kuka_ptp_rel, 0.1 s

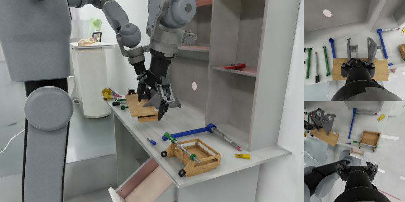R joints 82 49 -160 121 131 -33 -9, 271 -288 191, -10 27 -96, 20 -94 -29, 102. L joints 150 56 -83 -112 -148 8 -54, 430 89 117, 30 -3 -95, -19 -98 -3, 7. Camera 25 -881 410, 38 88 -28, 92 -40 0

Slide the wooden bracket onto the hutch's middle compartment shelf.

L: PTP_REL {A1 -0.89, A2 -0.74, A3 1.08, A4 -1.26, A5 3.51, A6 1.44, A7 1.12}
L: GRIP(0.0)
